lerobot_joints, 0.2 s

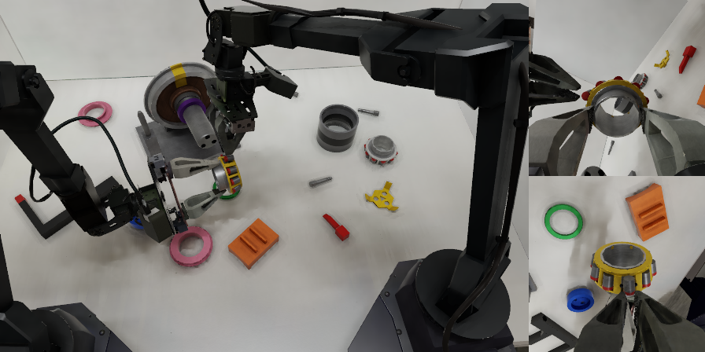R joints 36 23 -2 16 81 110, 298 6 200, -33 14 -93, -93 -24 29, 5. L joints -11 38 52 64 -90 60, 277 33 141, 24 -97 -1, -48 -11 -87, 50. Camera -119 -3 715, 56 -8 -83, -15 -99 -1
{"right_j1.pos": 35.9, "right_j2.pos": 22.9, "right_j3.pos": -2.4, "right_j4.pos": 16.4, "right_j5.pos": 81.0, "right_j6.pos": 109.9, "right_grip.pos": 8, "left_j1.pos": -11.4, "left_j2.pos": 37.9, "left_j3.pos": 52.4, "left_j4.pos": 64.3, "left_j5.pos": -89.9, "left_j6.pos": 59.9, "left_grip.pos": 73}

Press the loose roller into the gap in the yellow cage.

{"right_j1.pos": 36.8, "right_j2.pos": 19.9, "right_j3.pos": 2.2, "right_j4.pos": 15.0, "right_j5.pos": 75.2, "right_j6.pos": 109.8, "right_grip.pos": 7, "left_j1.pos": -11.4, "left_j2.pos": 37.9, "left_j3.pos": 52.4, "left_j4.pos": 64.3, "left_j5.pos": -89.9, "left_j6.pos": 59.9, "left_grip.pos": 10}
